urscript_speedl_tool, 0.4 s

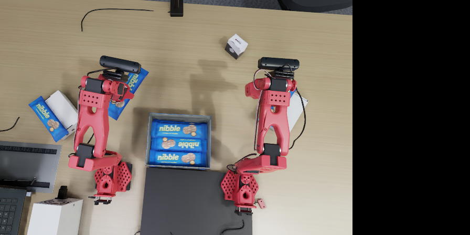R 217 565 221, 3 97 26, -100 4 -4, 48. L -145 545 217, 6 95 30, -85 -11 51, 35. Camera 700, 0 97 25, 100 0 0

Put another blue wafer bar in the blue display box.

speedl(in_tool([0.004, -0.081, 0.032, 0.08, 0.03, 0.56]), a=5) # right
rq_move(148) # right
speedl(in_tool([-0.013, -0.127, -0.026, 0.15, -0.14, 0.67]), a=5) # left
rq_move(192) # left
